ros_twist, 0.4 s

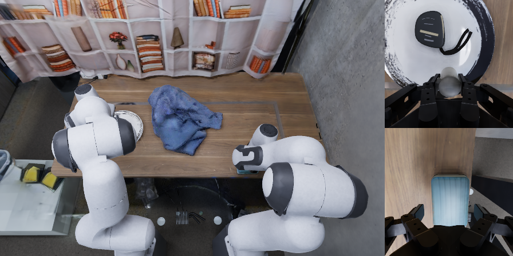R 346 -302 79, 0 0 -100, -100 -3 0, 85. L 545 448 84, 0 0 -100, -100 1 0, 32. Camera -103 13 1193, 50 -2 -86, -2 -100 2

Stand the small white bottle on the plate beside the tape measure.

right_twist: {linear: {x: -0.001, y: -0.001, z: 0.171}, angular: {x: 0.01, y: 0.00, z: 0.00}}
right_gripper: {position: 0.085}
left_twist: {linear: {x: 0.062, y: -0.001, z: -0.081}, angular: {x: 0.00, y: 0.00, z: 0.00}}
left_gripper: {position: 0.000}
